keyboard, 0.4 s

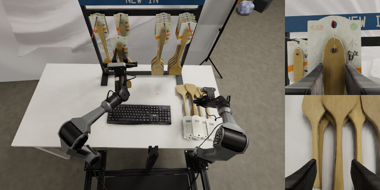R 372 883 474, -13 86 49, 99 15 0, 44. L -108 540 570, -5 -37 93, 100 2 6, 27. Camera 1016, 0 86 51, 100 0 0

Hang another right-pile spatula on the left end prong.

R> a2 f38 w25 i2 j2 x1 L> f2 w5 q1 x27
